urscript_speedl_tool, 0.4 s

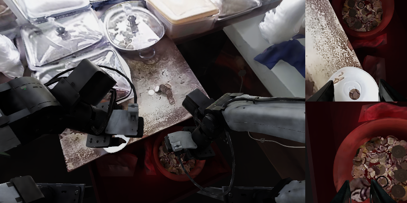R 102 569 71, -35 86 -37, -28 28 92, 23. L -84 441 117, 42 91 3, -2 4 -100, 49. Camera 566, -1 91 42, 100 1 0

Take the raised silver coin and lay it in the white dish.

speedl(in_tool([0.030, -0.008, -0.075, 0.24, 0.27, 0.64]), a=5) # right
rq_move(205) # right
speedl(in_tool([0.081, 0.023, -0.019, 0.09, 0.59, -0.37]), a=5) # left
rq_move(126) # left
